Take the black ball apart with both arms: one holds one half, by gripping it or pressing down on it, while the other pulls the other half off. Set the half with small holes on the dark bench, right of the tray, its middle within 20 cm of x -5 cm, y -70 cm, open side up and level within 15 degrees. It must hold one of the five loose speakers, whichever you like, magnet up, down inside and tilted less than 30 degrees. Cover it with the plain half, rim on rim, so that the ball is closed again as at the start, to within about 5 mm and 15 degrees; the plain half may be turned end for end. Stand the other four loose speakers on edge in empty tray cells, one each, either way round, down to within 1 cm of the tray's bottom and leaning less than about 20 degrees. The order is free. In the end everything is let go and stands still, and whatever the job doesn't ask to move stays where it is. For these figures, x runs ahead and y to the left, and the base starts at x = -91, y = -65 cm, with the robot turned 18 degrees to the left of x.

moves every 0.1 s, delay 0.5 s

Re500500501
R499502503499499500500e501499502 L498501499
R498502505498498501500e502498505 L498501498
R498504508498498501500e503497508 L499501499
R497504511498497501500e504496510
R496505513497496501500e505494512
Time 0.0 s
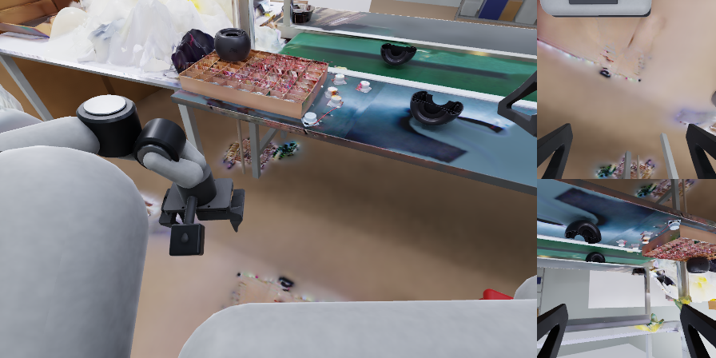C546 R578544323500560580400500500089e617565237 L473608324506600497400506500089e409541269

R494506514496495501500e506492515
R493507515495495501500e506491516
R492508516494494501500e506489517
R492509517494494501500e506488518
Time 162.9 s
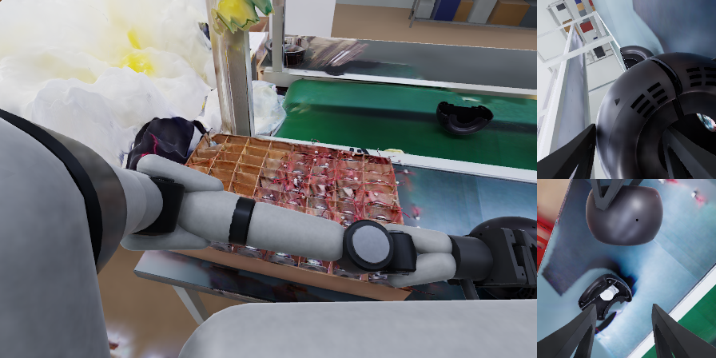C545 R607551306501600500470500595043e606506214 L594589295598518499483592536051e462563304

L499501500501500501514
L500501500500500501510
L500501500500500500508
hold
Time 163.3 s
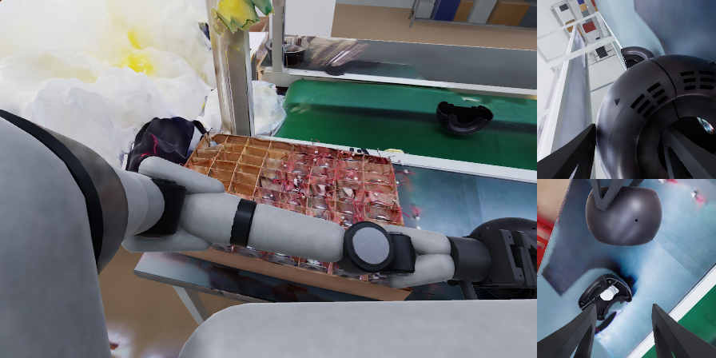C545 R607551306501600500470500595043e606506214 L594589295598517498484592536051e462563304

hold
hold
L494499501
L488498501
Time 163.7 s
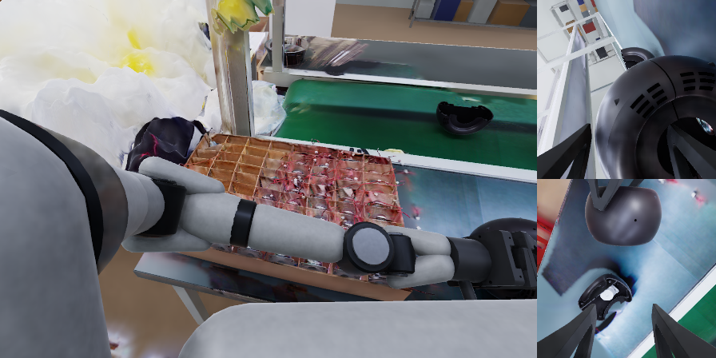C545 R607551306501600500470500595043e606506214 L594589295598518498484592536059e462563304

L485496500
L485495501
L486495500
L490496500
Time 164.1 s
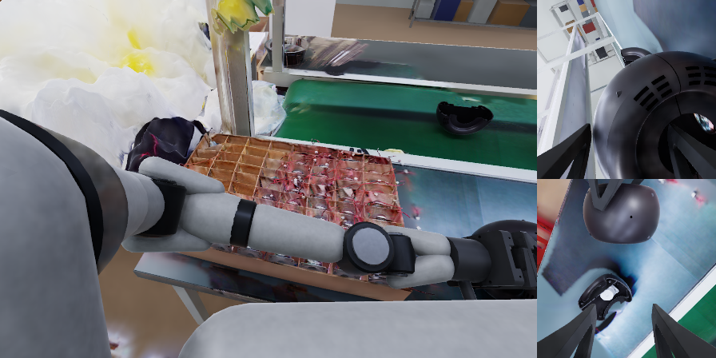C545 R607551306501600500470500595043e606506214 L594589295598518498484592536059e461563304

L482478499
L471459499
L479472502
L492494506
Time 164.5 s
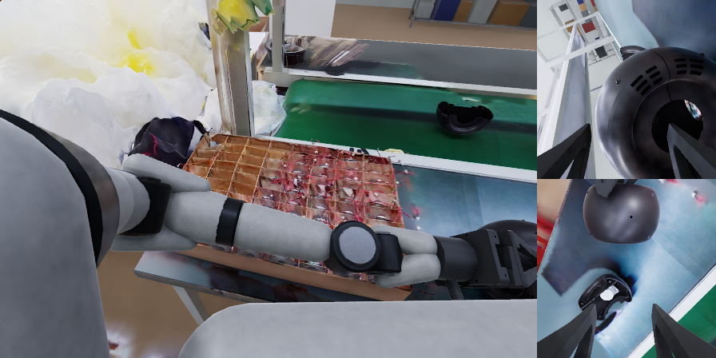C545 R607551306501600500470500595043e606506214 L590589295598518498484592536059e458562303

L499502501
hold
hold
hold
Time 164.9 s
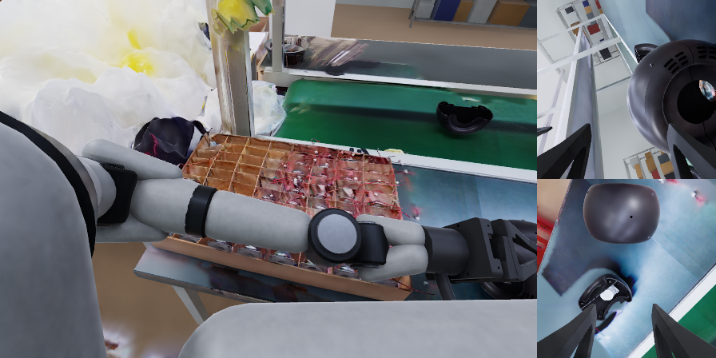C545 R607551306501600500470500595043e606506214 L581579294599516497486592537059e450555302

hold
hold
hold
hold
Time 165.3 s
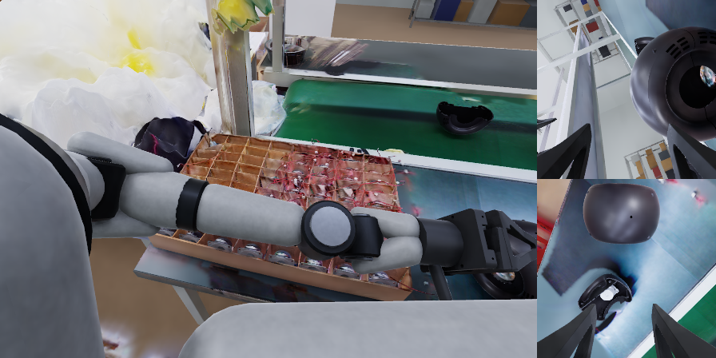C545 R607551306501600500470500595043e606506214 L580578295599517498485592537059e448552302

hold
hold
hold
hold
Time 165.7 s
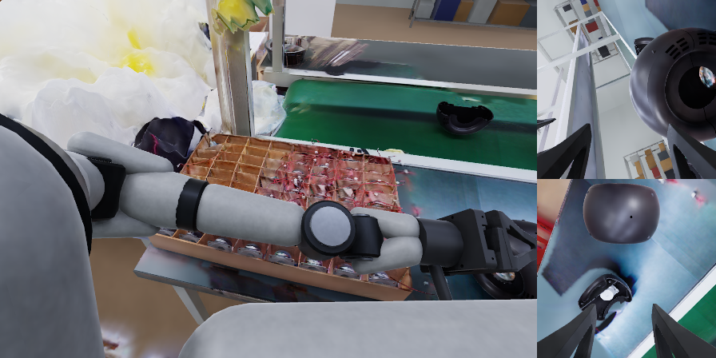C545 R607551306501600500470500595043e606506214 L580578295599517498485592537059e448552302

hold
hold
hold
hold
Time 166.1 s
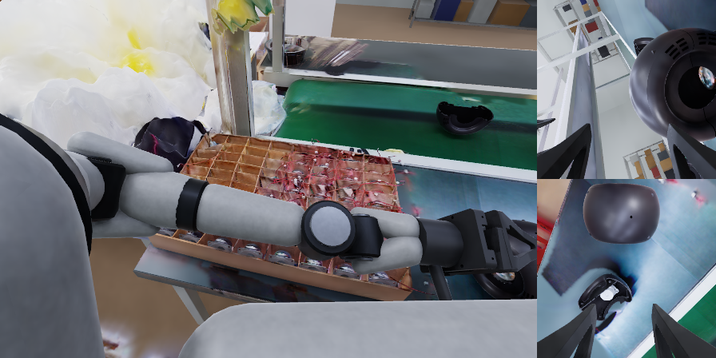C545 R607551306501600500470500595043e606506214 L580578295599517498485592537059e448552302

done
